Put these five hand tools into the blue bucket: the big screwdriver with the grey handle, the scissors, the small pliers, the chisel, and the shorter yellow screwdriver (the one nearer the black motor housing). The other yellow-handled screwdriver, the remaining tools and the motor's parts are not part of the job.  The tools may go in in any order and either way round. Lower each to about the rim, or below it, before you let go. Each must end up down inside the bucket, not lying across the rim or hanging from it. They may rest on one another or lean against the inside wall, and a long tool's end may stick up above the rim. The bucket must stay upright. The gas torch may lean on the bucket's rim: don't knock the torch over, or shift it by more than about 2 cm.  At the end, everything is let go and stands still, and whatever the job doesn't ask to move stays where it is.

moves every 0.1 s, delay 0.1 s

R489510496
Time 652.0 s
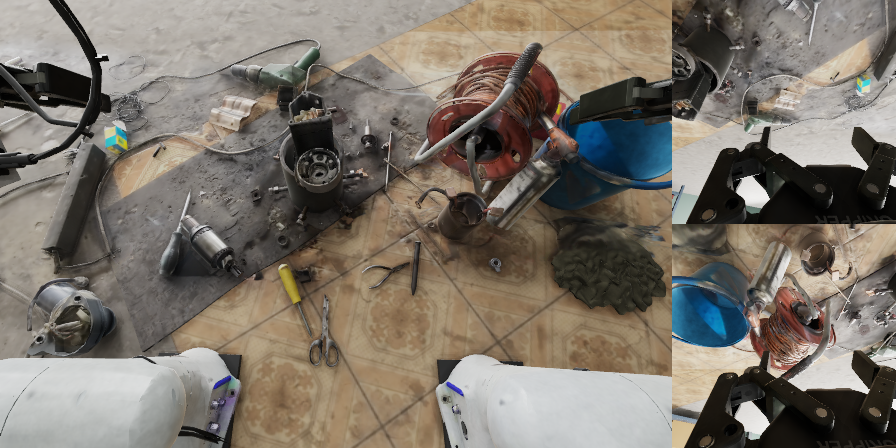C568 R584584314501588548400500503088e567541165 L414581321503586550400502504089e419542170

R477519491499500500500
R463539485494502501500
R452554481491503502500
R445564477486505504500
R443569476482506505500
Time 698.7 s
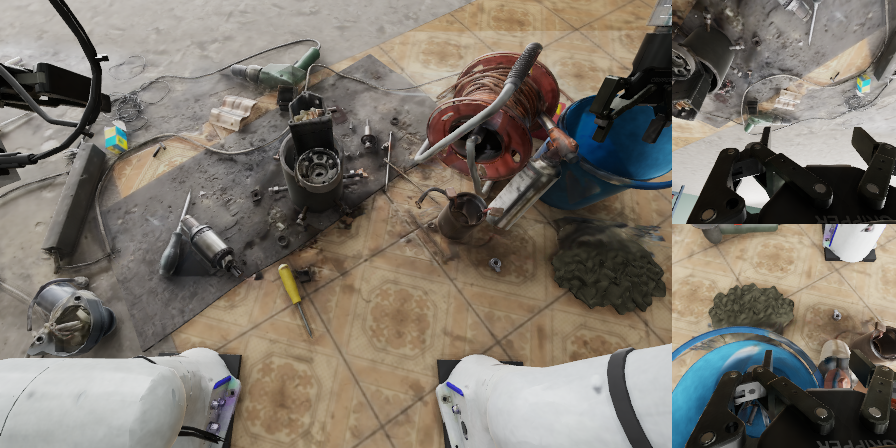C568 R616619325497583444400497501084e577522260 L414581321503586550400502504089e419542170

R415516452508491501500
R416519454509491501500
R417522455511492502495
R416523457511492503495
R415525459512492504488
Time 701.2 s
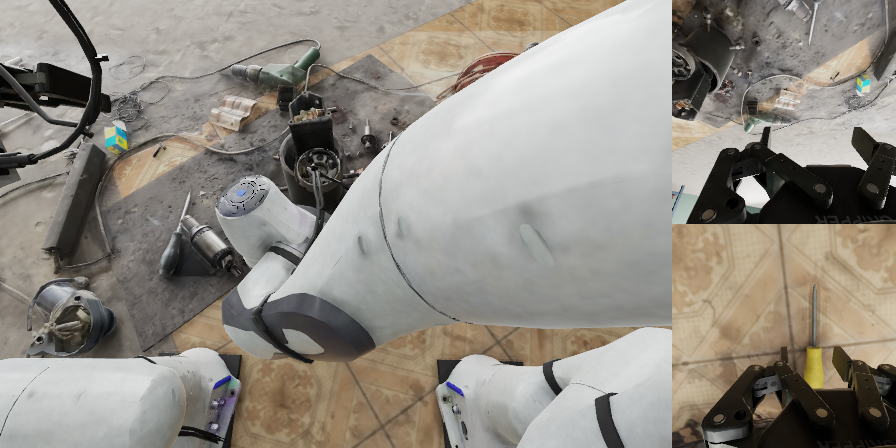C568 R476671273509598481408501460053e543521247 L414581321503586550400502504089e419542170

R488500505
R489498505
R491500504
R494501501
R498503499
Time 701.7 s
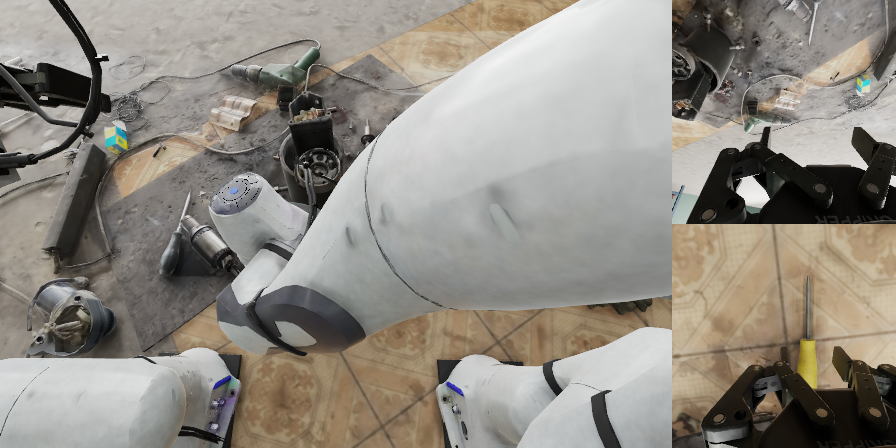C568 R473670275508598483409500459053e542522249 L414581321503586550400502504089e419542170

R500502498
R501501499
hold
R502498501
R502498501
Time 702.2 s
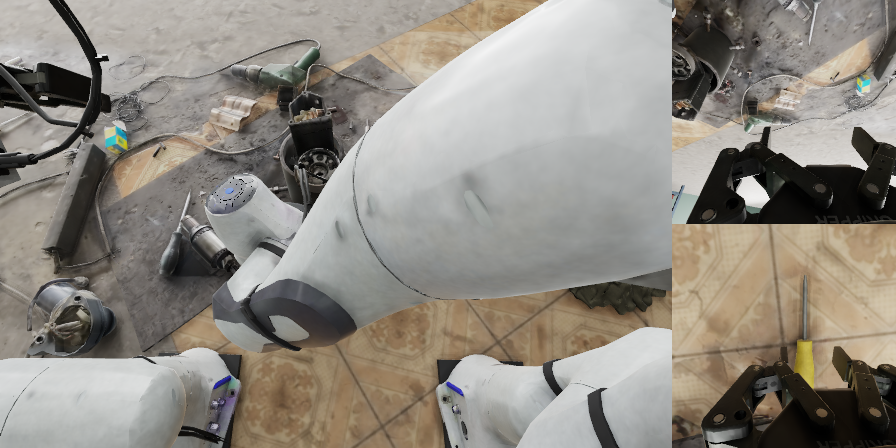C568 R473671274509598481409501459053e541522250 L414581321503586550400502504089e419542170

R502498501
R502499501
R502499500
R502499500
hold
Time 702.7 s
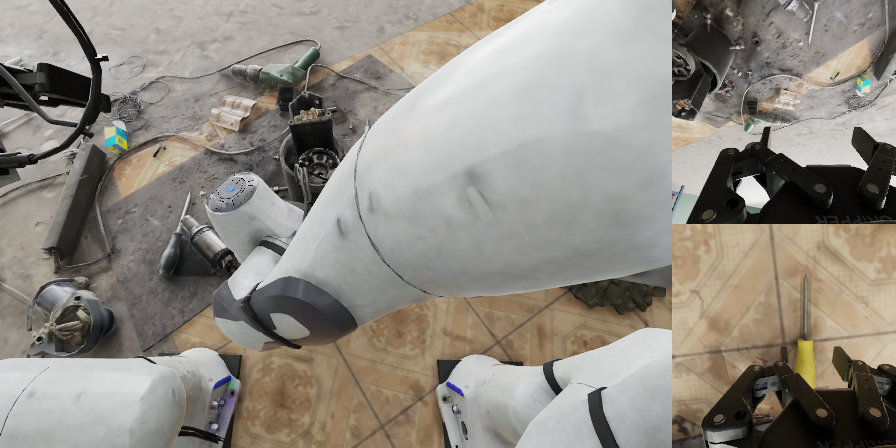C568 R473671274509598481409501459053e541522250 L414581321503586550400502504089e419542170

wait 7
R502504497
R503510495500499500500
R503515494
R501520495
R497521497
R495521498
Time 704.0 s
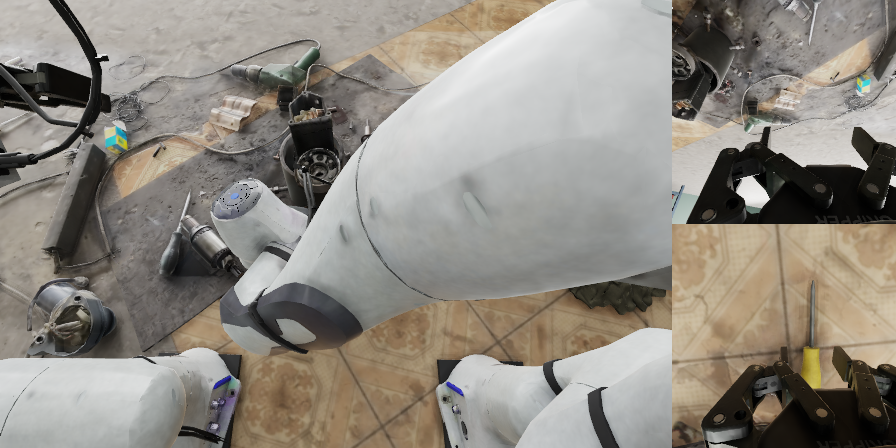C568 R476673273511598482409502458053e541523251 L414581321503586550400502504089e419542170

R493518499
R493514499
R493511500
R493510501
R492509501
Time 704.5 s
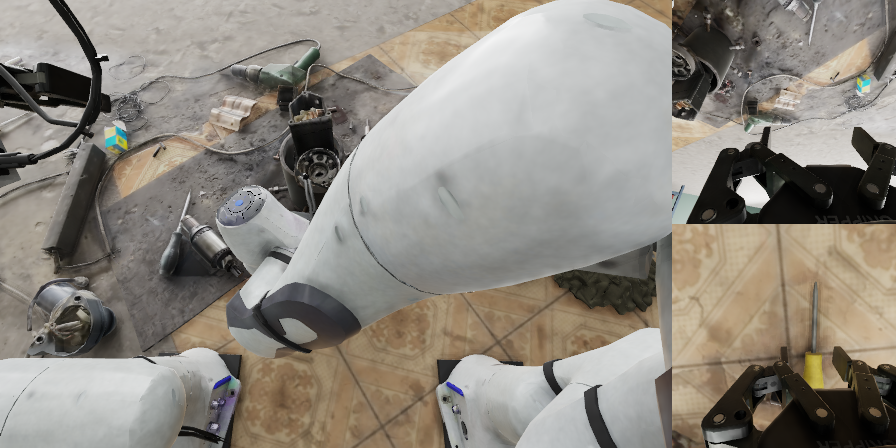C568 R476676272511598481409502458053e540524253 L414581321503586550400502504089e419542170

R492509501
R494509501500500501460
R495507501500500501460
R495504501500500500460
R496501501500500500463
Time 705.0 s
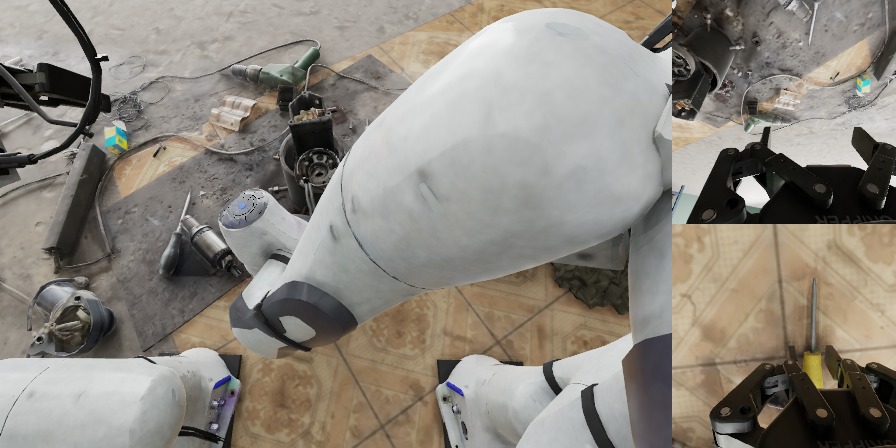C568 R475678272509598481409501458021e538525254 L414581321503586550400502504089e419542170

R497498501500500500479
R498498501500499500479
R500498500500499500479
R501498500
R502498500
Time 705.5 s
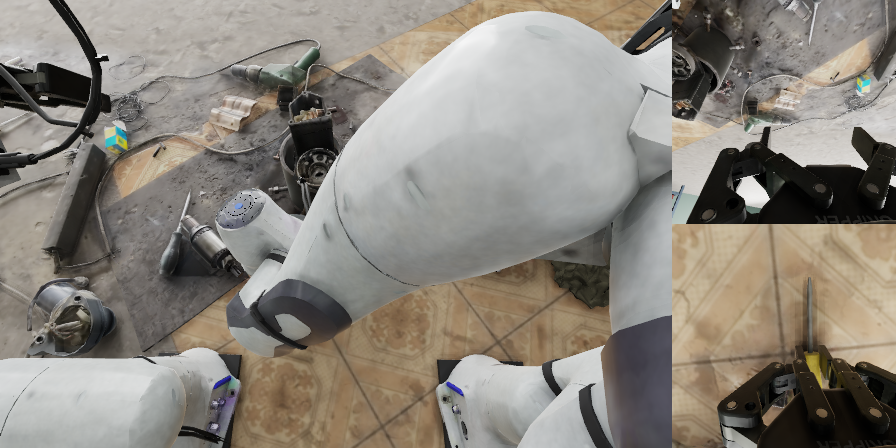C568 R473678273509598481409500458021e539524253 L414581321503586550400502504089e419542170

R502498499
R502498499
R509485503 L498504497
R516472506 L496508494
R536454515 L494514489499500500500
R554439523 L491521485498500500500
R572432528502501502490 L490528480497501501500
R584431529505502503490 L489533477495502501500
R590435527508502504490 L489537475494502502500
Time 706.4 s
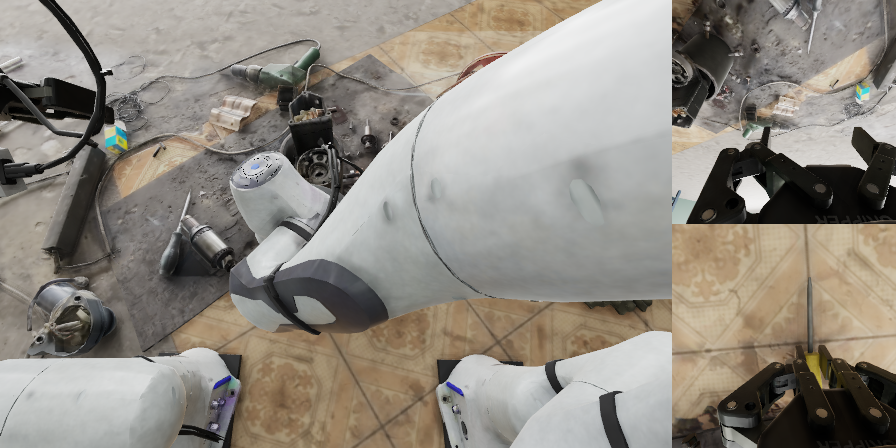C568 R488663282511598481410502457021e550519241 L412588319504588546400503503089e420543169

R591439525509502505490 L489540474493502502500
R589443523510502506490 L490542475491502503500
R588446522511503507490 L490543476490503503500
R587447522513503507490 L490544477488503503500
R587449522514502507490 L490544479487503503500
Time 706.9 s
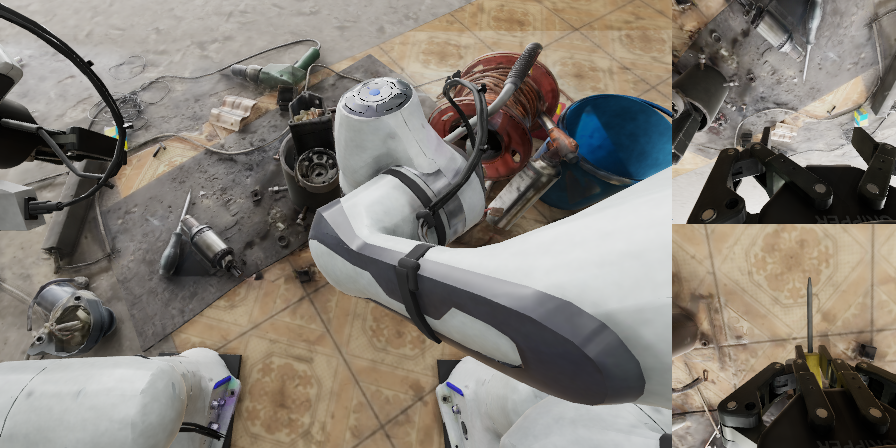C568 R519643294506600492408502460021e568516213 L409602311503594535400501504089e421542169

R589450523516502506490 L489546482485503502500
R589451522516502507490 L488547485484503502500
R588453524517502507490 L487549486482504502490
R587455525517501507490 L487549487481504503490
R585458530518501507490 L486549488481504503484
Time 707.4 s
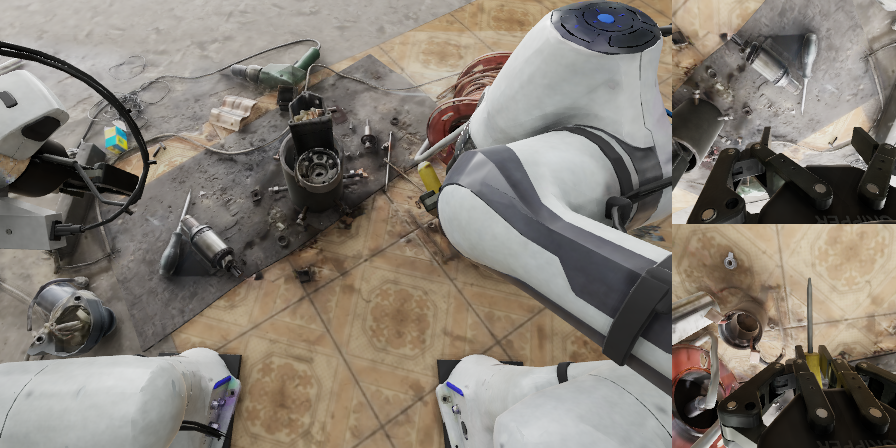C568 R551625306498599510407502463021e577523189 L407617305502598519400501506079e422537175

R582461534517501507490 L486549488481503503493
R580465541518502507490 L486548489482503502488
R579466547518502506490 L485547491484503502494e490463557
R579468552517502505490 L484547493485504502492
R581472555515501505490 L485547493486504501500
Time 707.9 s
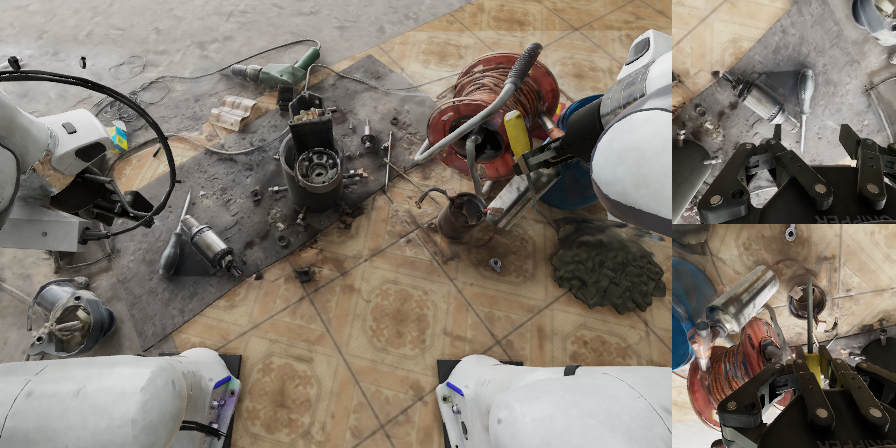C568 R581611319490594532406501466020e579527183 L404634300500600498400500507067e421525191

R583479558513501504490 L487547494487504501500
R586485561512502504490 L488547494487504501500
R584496562511501504490 L489546495489504501500
R581503562510501505490 L489546495490504501500
R577519555509501504490 L490543496493504501500
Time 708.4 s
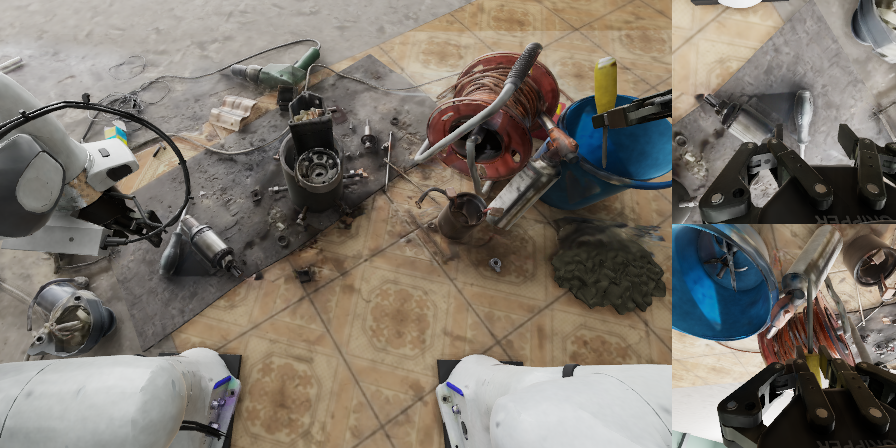C568 R612606336485586548405501468020e587523196 L401650296500599484400501509064e419517209

R575531548508501503490 L490541496495503501500
R568550536507501502490 L492537497497503501500
R560559526506501501490 L493534497498503501500
R543546518504502499490 L495524497499503501500
R532545512503502498490 L496521497499503501500
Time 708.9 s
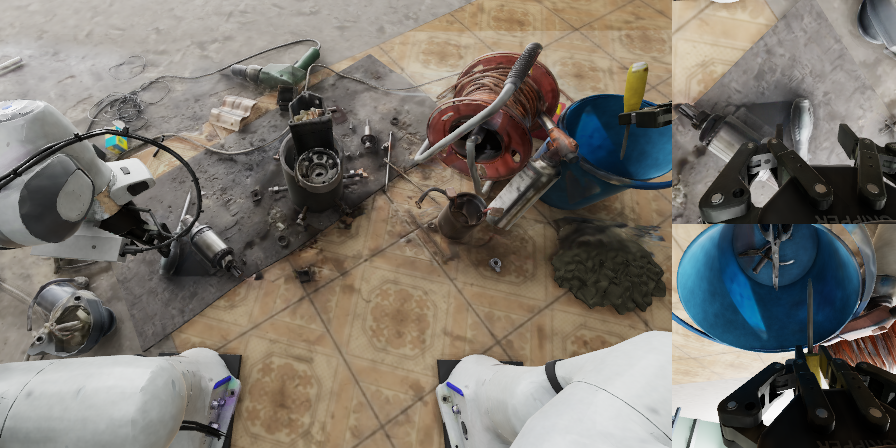C568 R637625345480582554405498468020e599521217 L399662295499598479400501509064e417514225

R525545509503502499490 L497519497500503501500
R519542506 L497518498
R513538505 L497517498
R505520507504501501490 L498514497
R501506509505500502490 L499511497
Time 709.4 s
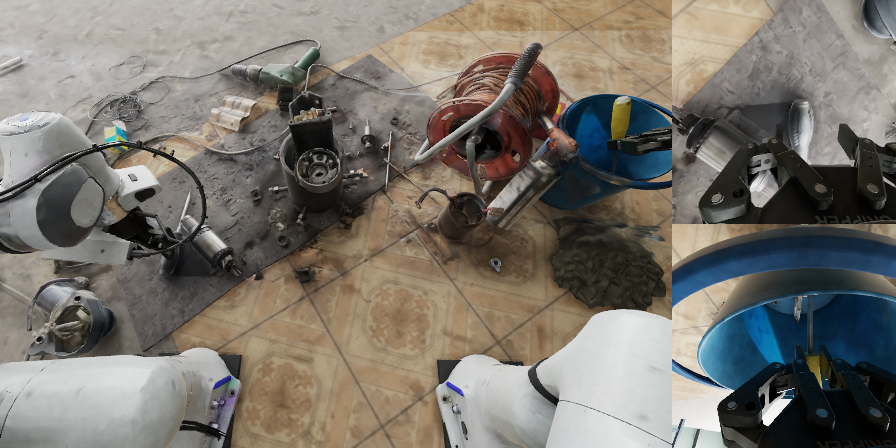C568 R644641345484584552405500469020e606523227 L398666295498598479400500509064e417514232

R500498510506500502490 L499507497
R501495509506500502490 L499505497
R502495509506501502490 L499504498
R501495509506501502490 L499504498
R500496508505501502490 L500504498
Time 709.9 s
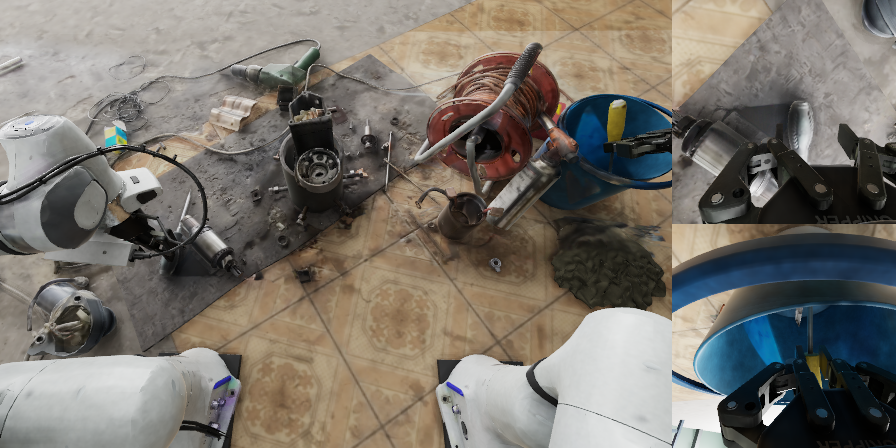C568 R644642346484583553405501469020e609525228 L398667295498598479401500510064e417514234

R499497506504500502490 L501504497
R499498504503500502490 L502503498
R499498502 L501502499
hold
hold
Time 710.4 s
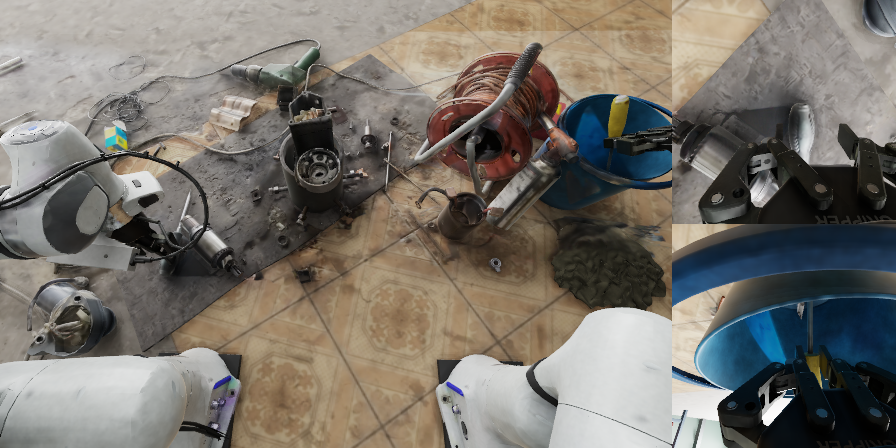C568 R644641348481580557405500469020e611526226 L398668294497598480401500511064e417514234

hold
R500500498
R501500498
R501500497
R501500497
R501500497
R501501497
R500501497
R500501497
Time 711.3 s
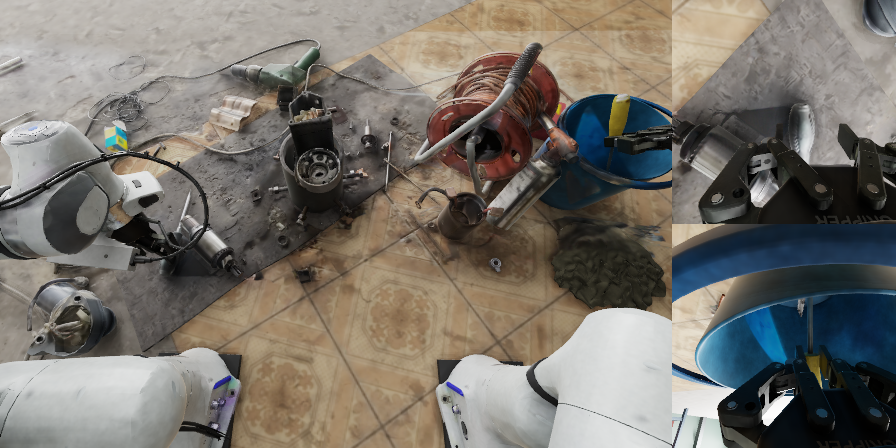C568 R644640348482580557405500469020e611526226 L398668294497598480401500512064e416514235

R500502498
R500502498
R500502498
R500502498
R499502498498500499525 L501507501500498500500
R499502498498500500525 L501515501500496500500
R499501499499500500525 L502522501500496500500
R499501500499500500516 L503528499499495500500
L504527498498495499500
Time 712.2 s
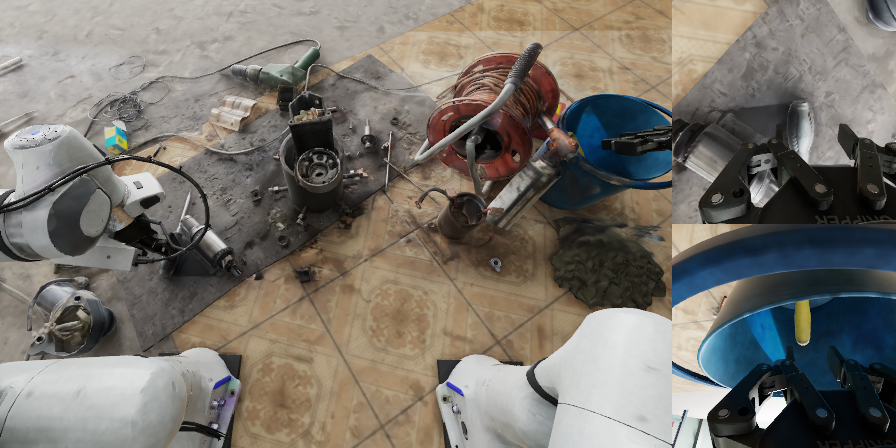C568 R644641347483581556405501469045e611526226 L397672295497598481401499511064e416515239

R498501500 L504523498498495499500
L504515500498496499500
L504508502499497500500
L504503502500497499500
L505501502500496499500
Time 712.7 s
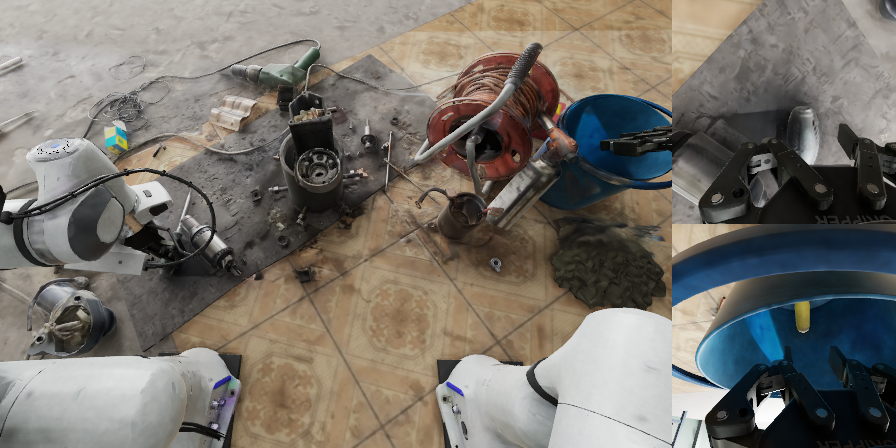C568 R644641347482581556405501469045e610526226 L397678294497598479401499510064e416516248

L505500501500496499500
L505500501500496499500
L505500501500497499460
L504500501500498500460
L502500500500499500460
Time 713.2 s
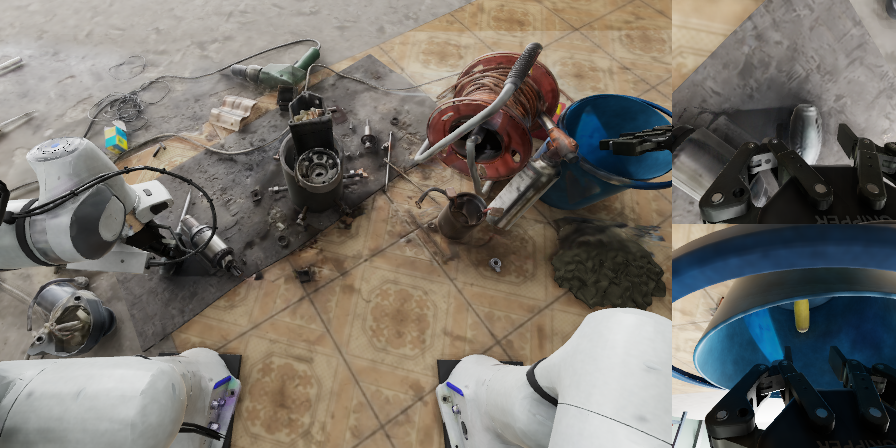C568 R643641347482581556405500469045e610526227 L398678295499598479400500507047e416516248

L501500500500500500460
L500500499500500500465
L500500499500500500465
L500500499500500500465
hold
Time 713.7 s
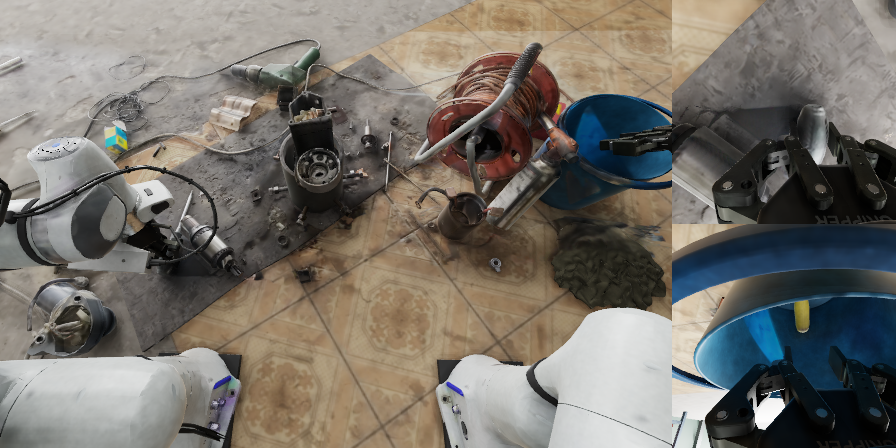C568 R643641347482581556405500469045e609525226 L398678295499598479400500507036e416516247

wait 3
R494485498 L500488499500501500490
R488470495 L500475499500502499490
R477455490500499500500 L509453499501507497490
R476459483498499499500 L509454501502507497490
R470460476497498498500 L518438502504511495490
R475473477497499497500 L516451500504509496490
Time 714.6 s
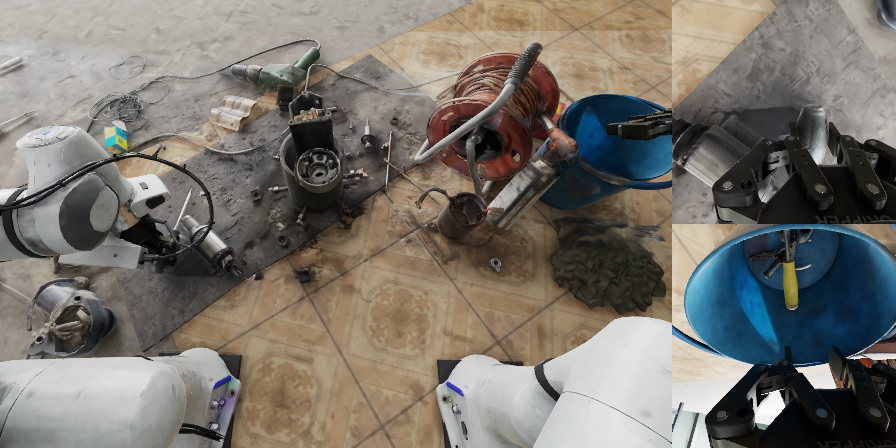C568 R636627347481580556405500467045e601521220 L400669295500597478401502510036e416515237

R464462473496494494500 L531444497505515493490
R455449470496490492500 L546439496506520490490
R444433467496484491500 L562434496507526487490
R439419465498480490500 L572430496509530485490
R438412461500476490500 L577432496511533484490
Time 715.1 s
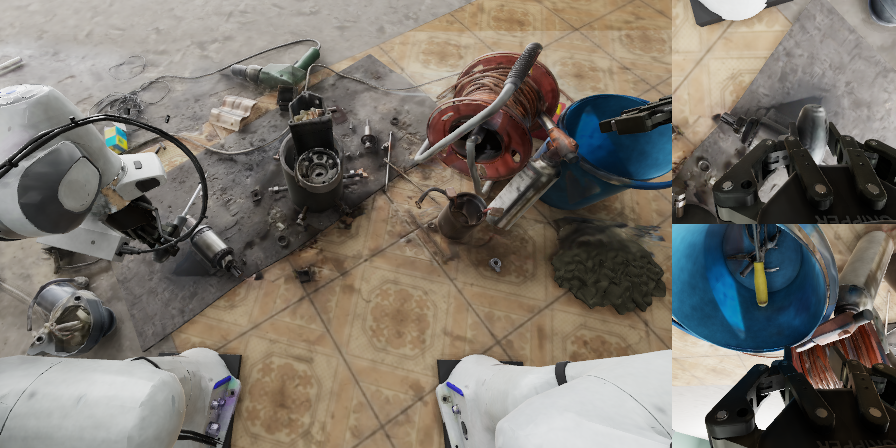C568 R618613339482589543411504454045e589519208 L415650296506598480406513532036e414517213

R439410457500473489500 L578436495512535483490
R442411456498471489509 L579441496514537483490
R445412456497470489509 L579445498514538483490
R447415458496469489517 L579447502515538484490
R446418461496467489509 L578448505515538484490
